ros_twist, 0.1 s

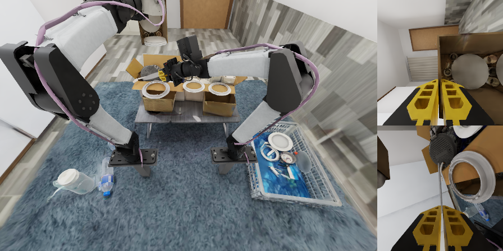R 288 98 484, 42 80 -42, -33 -30 -90, 2. L 427 139 719, 97 -23 2, 3 4 -100, 3. Camera -248 -3 799, 61 -3 -79, -3 -100 2

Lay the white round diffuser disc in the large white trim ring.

right_twist: {linear: {x: -0.003, y: 0.001, z: -0.007}, angular: {x: 0.02, y: 0.01, z: -0.02}}
right_gripper: {position: 0.000}
left_twist: {linear: {x: 0.000, y: 0.000, z: 0.000}, angular: {x: 0.00, y: 0.00, z: 0.00}}
left_gripper: {position: 0.000}
